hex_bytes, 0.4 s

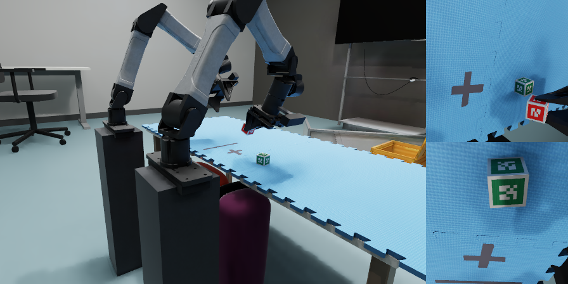R 127 192 886, -29 92 26, -74 -4 -67, 29. L 34 130 1019, 48 73 -48, 54 -68 -50, 70. Camera 312, 0 27 96, 100 -1 0

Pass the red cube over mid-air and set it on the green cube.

AAE8358B47FCB21800FFF8577537577FD7EE7F10B9
